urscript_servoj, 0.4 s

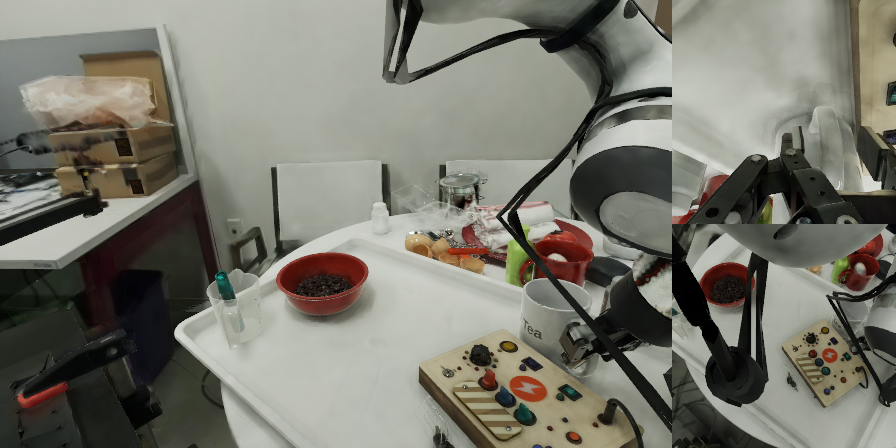R joints -8 65 -28 -83 73 123 -132, 636 -255 60, 26 41 -87, -85 53 0, 45. Camera 159 -362 425, 60 70 -39, 74 -67 -8
servoj([-0.1418, 1.1277, -0.4868, -1.4492, 1.2665, 2.1410, -2.3035])
rq_move(124)

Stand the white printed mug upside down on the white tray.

servoj([-0.1539, 1.1294, -0.4777, -1.4366, 1.2638, 2.1337, -2.2914])
rq_move(240)
